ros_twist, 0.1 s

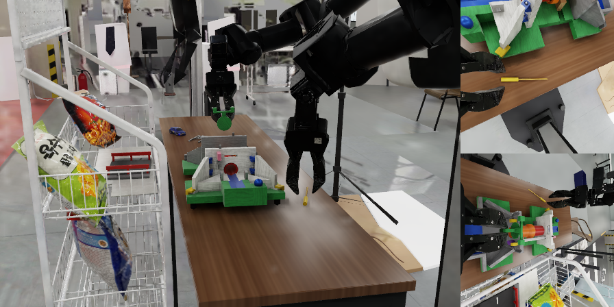R 445 -214 141, 9 79 -61, 99 -14 -3, 7. L 327 96 56, -13 -30 -95, -92 40 0, 27. Camera 698 1046 438, -20 -94 -29, -98 21 0

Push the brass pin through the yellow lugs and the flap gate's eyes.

right_twist: {linear: {x: -0.009, y: -0.004, z: -0.116}, angular: {x: 0.00, y: -0.01, z: 0.11}}
right_gripper: {position: 0.000}
left_twist: {linear: {x: 0.000, y: 0.000, z: 0.000}, angular: {x: 0.00, y: 0.00, z: 0.00}}
left_gripper: {position: 0.027}
